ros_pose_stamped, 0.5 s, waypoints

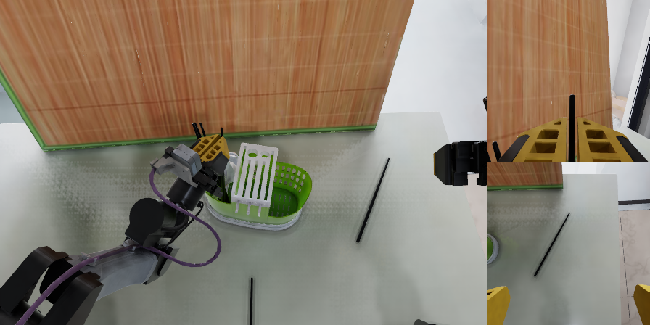R 275 -358 315, 49 -2 -87, -1 -100 1, 93. L 369 54 253, 77 -57 29, -62 -77 14, 3. Camera 32 22 849, 44 -2 -90, -5 -100 -1
right_pose: {position: {x: 0.2749, y: -0.3577, z: 0.3151}, orientation: {x: 0.968, y: -0.005, z: 0.252, w: 0.008}}
right_gripper: {position: 0.0930}
left_pose: {position: {x: 0.3689, y: 0.0536, z: 0.2526}, orientation: {x: 0.579, y: -0.146, z: 0.741, w: 0.307}}
left_gripper: {position: 0.0035}

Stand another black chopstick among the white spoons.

right_pose: {position: {x: 0.2747, y: -0.3577, z: 0.3152}, orientation: {x: 0.968, y: -0.005, z: 0.252, w: 0.008}}
left_pose: {position: {x: 0.3680, y: 0.0542, z: 0.2514}, orientation: {x: 0.575, y: -0.145, z: 0.744, w: 0.308}}
left_gripper: {position: 0.0000}
